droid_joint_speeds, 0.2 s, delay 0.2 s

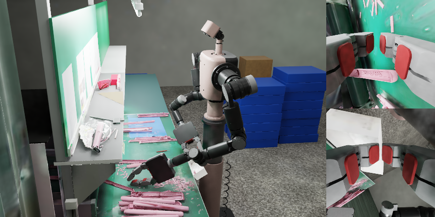R joints -97 106 -143 85 30 -72 -32, 108 88 15, -33 69 -65, -87 4 48, 9. L joints -72 -92 108 -78 62 5 38, 552 283 19, 82 -25 -52, -47 23 -85, 22. Camera 533 1834 1027, -10 -93 -34, -99 11 0

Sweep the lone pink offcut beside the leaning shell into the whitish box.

[0.00, 0.00, 0.00, 0.00, 0.00, 0.00, 0.00, 0.92, -0.12, 0.44, 0.31, 0.02, -0.19, -0.01, -0.19, 0.79]
